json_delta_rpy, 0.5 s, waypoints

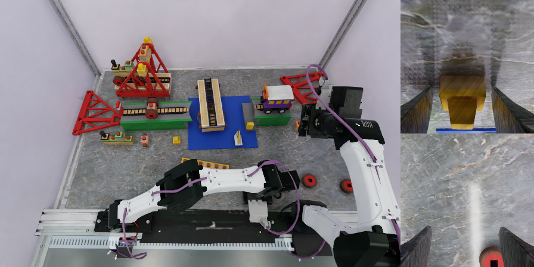R 268 -333 202, 64 -4 -76, -8 -100 -1, 55. L 145 -167 13, 16 -1 -99, 1 100 0, 46. Camera -110 4 850, 49 3 -87, 1 -100 -3

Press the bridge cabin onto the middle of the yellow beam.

{"right": {"position": {"x": 19.8, "y": -10.8, "z": 8.9}, "rotation": {"roll": 4.8, "pitch": 5.6, "yaw": -11.5}, "grip": 0.64}, "left": {"position": {"x": 10.4, "y": 8.8, "z": 50.1}, "rotation": {"roll": -1.7, "pitch": -0.4, "yaw": 4.8}, "grip": 0.55}}
